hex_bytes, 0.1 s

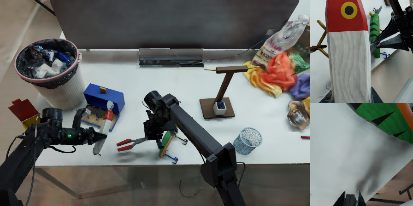R -28 796 372, -36 93 -12, 27 -2 -96, 11. L -198 725 345, 76 58 28, 65 -70 -30, 35. Camera 867, 1 82 57, 100 -1 0

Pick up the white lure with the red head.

83A8078697F2806804FFF800800800800800800FFF
